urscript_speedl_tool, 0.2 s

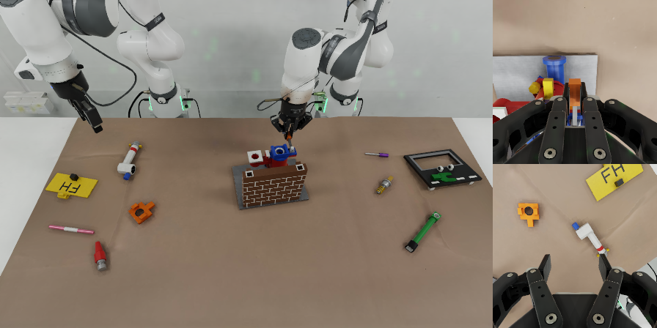R -423 580 577, -1 100 0, -72 -1 70, 66. L 144 716 664, 0 100 1, 99 0 15, 14. Camera 876, 1 80 60, 100 -1 0

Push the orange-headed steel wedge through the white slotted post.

speedl(in_tool([0.000, 0.000, 0.000, 0.00, 0.00, 0.00]), a=5) # right
rq_move(64) # right
speedl(in_tool([-0.019, 0.000, 0.001, 0.00, 0.00, 0.00]), a=5) # left
rq_move(254) # left
